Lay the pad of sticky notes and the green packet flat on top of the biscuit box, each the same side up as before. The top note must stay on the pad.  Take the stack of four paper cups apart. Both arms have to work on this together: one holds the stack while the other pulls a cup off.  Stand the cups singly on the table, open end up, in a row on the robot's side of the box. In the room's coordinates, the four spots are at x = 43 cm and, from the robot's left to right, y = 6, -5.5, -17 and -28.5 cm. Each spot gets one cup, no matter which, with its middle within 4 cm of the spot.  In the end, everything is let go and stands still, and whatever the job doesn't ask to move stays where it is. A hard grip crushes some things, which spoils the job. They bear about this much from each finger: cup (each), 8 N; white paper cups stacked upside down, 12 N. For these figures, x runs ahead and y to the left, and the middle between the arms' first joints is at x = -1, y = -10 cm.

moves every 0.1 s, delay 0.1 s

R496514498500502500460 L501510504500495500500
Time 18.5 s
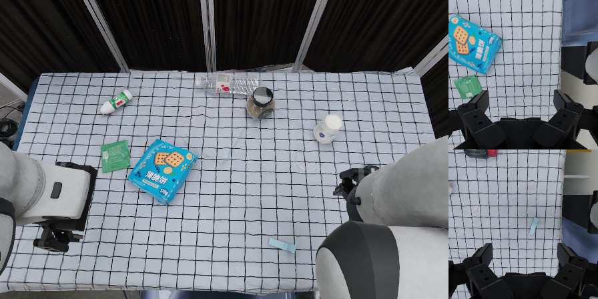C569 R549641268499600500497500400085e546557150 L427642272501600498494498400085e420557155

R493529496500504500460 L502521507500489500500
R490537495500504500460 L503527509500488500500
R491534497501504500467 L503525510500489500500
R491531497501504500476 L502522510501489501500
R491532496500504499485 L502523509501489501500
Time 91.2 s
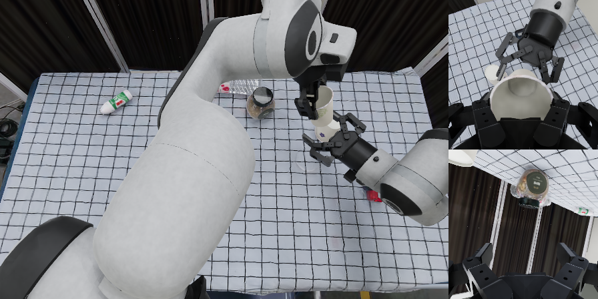C569 R554674335437521575427518434085e574564223 L550649334541589481458500409062e466585241

L497493500
L497493500
L498495500
hold
hold
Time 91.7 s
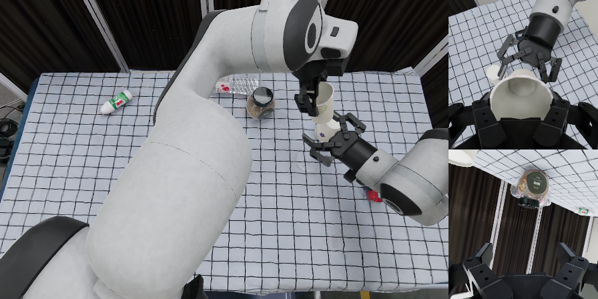C569 R554674335437521575427518434085e574564223 L549646334541589481458500409062e465584241

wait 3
R504499495 L488507493501499503500
R508498490 L476513487502498505500
R511496486 L470516482502497505500
R507495489 L480510487501498502500
R505496490 L480512489501498503500
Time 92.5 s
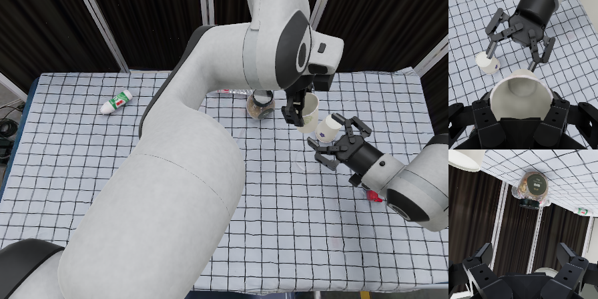C569 R558674332437521575427518434085e574563221 L541651330535592483461499408062e463576234

R506497489 L476514488502498504500
R511496486 L470516482502497505500
R508496490 L480509487502498502500
R506496490 L480510489502498503500
R506496489 L476514487502498504500
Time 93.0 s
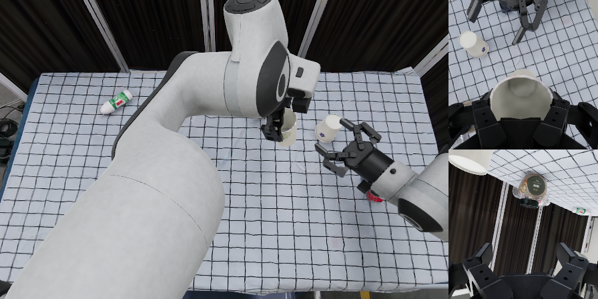C569 R561672327437521575427518434085e573561218 L529657324530595487464498407062e459568227

R510495486 L470517482501497505500
R507496489 L480510487501498503500
R501498495 L481510489502498503500
R498499499 L477513487502498504500
L470517482502497505500
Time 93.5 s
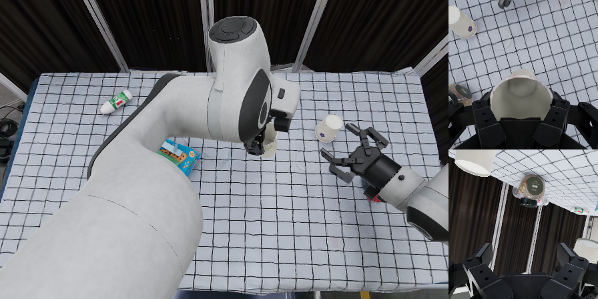C569 R564671324437521575427518434085e573560216 L517664317523597490468498405062e455563222

L479510488501498503500
L481509489502498503500
L477513487502498504500
L470517482502497505500
L480510487501498503500
